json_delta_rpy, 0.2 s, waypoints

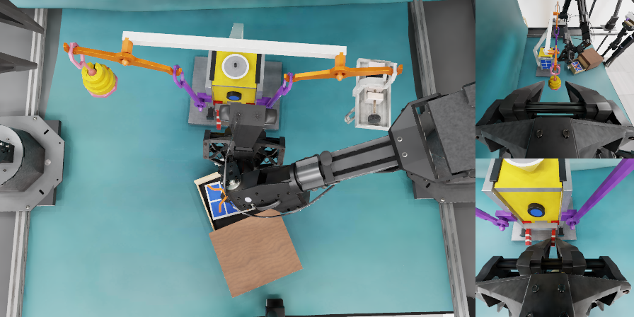R 58 -25 65, 73 -7 -68, -11 -99 -1, 7. L 114 290 308, -6 -86 -51, -100 6 2, 49. Camera -150 0 778, 20 -1 -98, -2 -100 0

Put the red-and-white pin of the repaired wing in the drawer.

{"right": {"position": {"x": -26.1, "y": 4.5, "z": 0.5}, "rotation": {"roll": 0.2, "pitch": 0.0, "yaw": 1.6}, "grip": 0.00}, "left": {"position": {"x": -0.2, "y": -0.1, "z": -0.2}, "rotation": {"roll": 0.0, "pitch": 0.1, "yaw": 0.0}}}
